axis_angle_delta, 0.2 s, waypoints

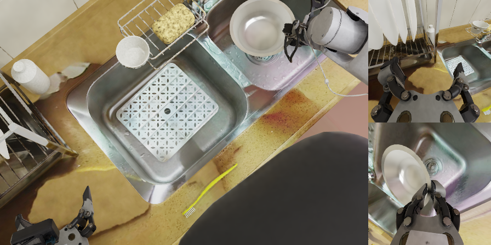R 416 -453 179, 44 -8 -90, -68 -68 -27, 8. L 354 230 381, 95 -18 -27, -19 -98 -1, 121. Camera 198 35 1175, 17 -12 -98, -57 -83 0

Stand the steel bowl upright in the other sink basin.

right position: 1.2 -0.1 -5.2; rotation: 0.21 0.00 -0.98 0.7; gripper: 0.0
